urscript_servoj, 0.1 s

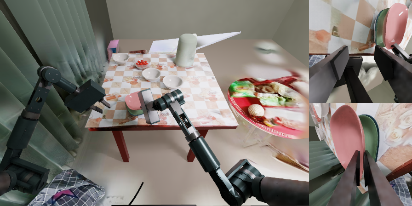R joints -66 111 62 -81 -11 70 98, 621 56 74, 61 28 -74, -68 -29 -67, 5. L joints -117 -84 110 -103 -38 102 -52, 590 246 106, 18 -48 -86, 25 -83 51, 43. Torso joints 0. Base. Camera 106 1 655, 69 -1 -73, -1 -100 0
servoj([-1.1569, 1.9406, 1.0832, -1.4091, -0.1995, 1.2157, 1.7171]) # right
rq_move(240) # right
servoj([-2.0498, -1.4734, 1.9243, -1.7897, -0.6658, 1.7771, -0.9106]) # left
rq_move(117) # left
set_torso([0.000])
set_base([0.000, 0.000, 0.0000])

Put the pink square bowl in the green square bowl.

servoj([-1.1163, 1.8915, 1.0142, -1.3671, -0.1489, 1.1983, 1.8041]) # right
rq_move(255) # right
rq_move(114) # left
